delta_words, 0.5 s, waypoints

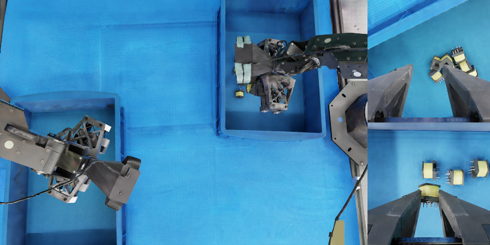R 187 733 239, -33 94 -2, 0 2 100, 14. L -156 687 66, 7 100 7, -41 9 -91, 30. Camera 802, 4 98 21, 100 -4 0

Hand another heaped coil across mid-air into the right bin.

R right 9 down 33 away 1 tipaway 1 tipright 3 close 14 L left 19 down 28 near 8 tipnear 3 ccw 2 tipleft 4 close 1
